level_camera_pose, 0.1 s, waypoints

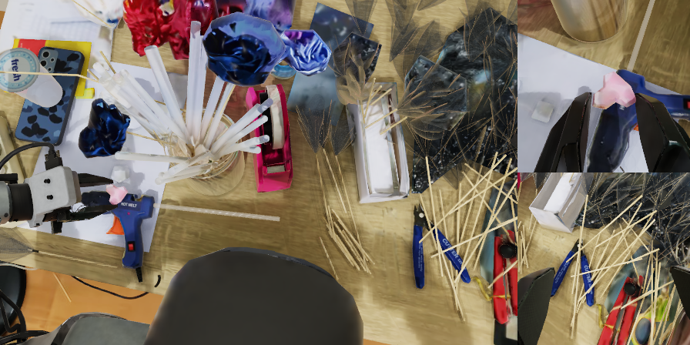R 360 523 -13, -29 58 76, 94 3 33, 82. L -223 632 108, 76 63 19, 20 5 -98, 32. Camera 708, 0 98 22, 100 0 0
R590631247471558576594503533082 L444658277576563519520505402032

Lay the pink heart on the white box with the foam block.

L446657274577563514514505401029
